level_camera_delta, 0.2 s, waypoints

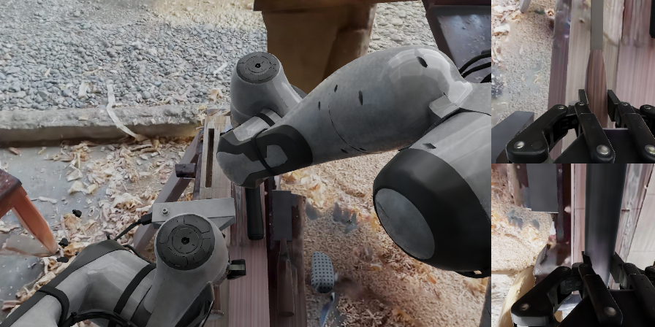R 10 828 641, -3 97 24, -100 -3 0, 29. L -65 819 350, 2 96 28, 100 -4 6, 29. Camera 945, 0 80 60, 100 0 0

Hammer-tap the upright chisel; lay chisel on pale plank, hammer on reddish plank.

R496496514503500503471 L499506497496501504471
